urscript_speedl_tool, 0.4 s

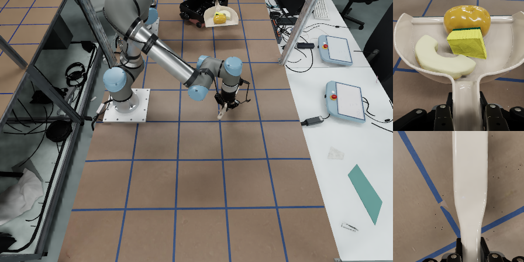R 155 913 638, 1 100 -1, 89 -1 -45, 22. L 143 839 1481, 9 67 -73, -99 0 -13, 30. Camera 1007, 0 88 48, 100 1 0

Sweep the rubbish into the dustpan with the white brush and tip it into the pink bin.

speedl(in_tool([-0.137, 0.092, 0.061, 0.00, 0.00, -0.65]), a=5) # right
rq_move(254) # right
speedl(in_tool([-0.155, 0.036, -0.229, 0.04, -0.06, -0.03]), a=5) # left
rq_move(255) # left
